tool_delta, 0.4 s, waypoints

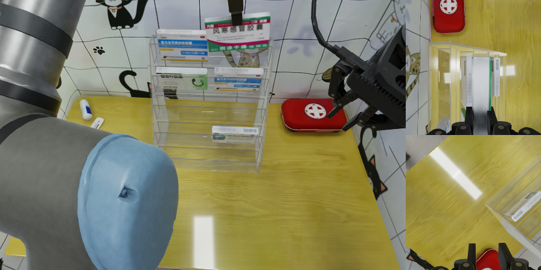R 229 347 307, -15 96 23, -71 -26 66, 28. L 64 290 540, 14 99 2, -5 3 -100, 17. Camera 747, -2 79 62, 100 2 0

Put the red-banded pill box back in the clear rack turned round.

R500501499500500500499 L519449519525484504499
